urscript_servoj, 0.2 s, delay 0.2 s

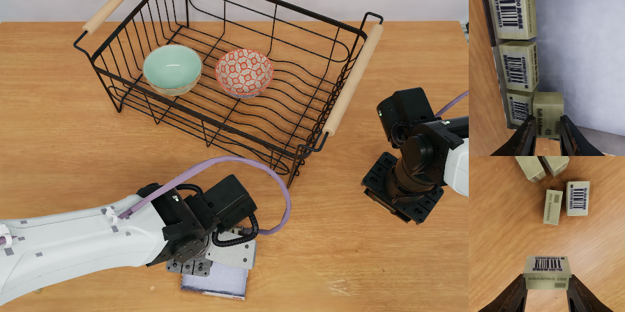R joints 12 87 57 -52 5 52, 276 -263 75, 14 -6 -99, -65 -76 -4, 31. L joints -55 100 59 -38 -12 44, 223 51 31, 28 -2 -96, -95 14 -28, 19. Camera 0 -9 721, 49 0 -87, 0 -100 0
servoj([0.2103, 1.5104, 0.9884, -0.9163, 0.0945, 0.9043]) # right
rq_move(170) # right
servoj([-0.9567, 1.7535, 1.0282, -0.6606, -0.2175, 0.7741]) # left
rq_move(202) # left

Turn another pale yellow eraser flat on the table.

servoj([0.6465, 1.1082, 0.4181, -0.3534, 0.6449, 0.7842]) # right
rq_move(188) # right
servoj([-0.9567, 1.7535, 1.0282, -0.6606, -0.2144, 0.7741]) # left
rq_move(222) # left
